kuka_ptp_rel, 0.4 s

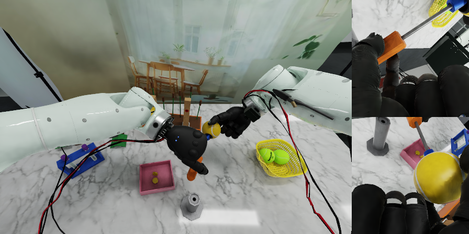R joints -16 -52 -1 -54 45 39 65, 462 -132 208, -32 95 -6, -5 5 100, 60, tips -15 -103 204, -9 -179 195, -10 -130 105, 7 -131 92, 23 -123 99. L joints 18 -66 5 -71 96 -39 62, 360 -72 197, -8 -29 -95, -40 -87 30, 18, tips -17 128 205, -27 162 189, -21 130 100, -12 126 85, 11 123 92. Camera 170 -11 611, 68 0 -74, 0 -100 0

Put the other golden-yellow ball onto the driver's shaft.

R: PTP_REL {A1 -0.03, A2 0.26, A3 0.04, A4 -0.42, A5 0.07, A6 0.12, A7 -0.19}
R: GRIP(16.5)
L: PTP_REL {A1 0.07, A2 0.37, A3 -0.09, A4 -0.67, A5 -0.08, A6 -0.10, A7 -0.39}
L: GRIP(0.0)
